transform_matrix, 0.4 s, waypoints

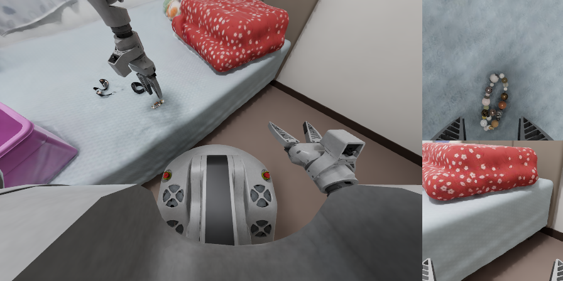R 287 -258 121, 94 0 -34, 0 -100 1, 119. L 519 308 63, 0 0 -100, 48 88 0, 54. Base. Head 0 62. Camera 35 25 482, 46 0 -89, 0 -100 0
right matrix: 0.343 0.003 0.939 0.287 0.009 -1.000 0.000 -0.258 0.939 0.008 -0.343 0.121; gripper: 0.119
left matrix: -0.876 0.482 -0.003 0.519 0.482 0.876 0.004 0.308 0.004 0.002 -1.000 0.063; gripper: 0.054
base: 0.000 0.000 0.000
head: 0.000 1.088

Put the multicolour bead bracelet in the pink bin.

right matrix: 0.342 0.003 0.940 0.287 0.009 -1.000 0.000 -0.258 0.939 0.008 -0.342 0.121
left matrix: -0.886 0.463 -0.003 0.508 0.463 0.886 0.005 0.316 0.005 0.003 -1.000 0.041; gripper: 0.055
head: 0.000 1.086
